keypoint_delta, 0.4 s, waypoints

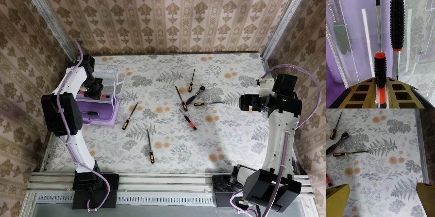R 341 728 424, 2 82 57, 100 -1 -2, 93. L -361 860 562, 0 99 10, 14 -10 99, 10. Camera 954, -4 87 49, 100 5 0

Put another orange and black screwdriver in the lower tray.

R500500500495500499504500499 L496499503502501491506499512
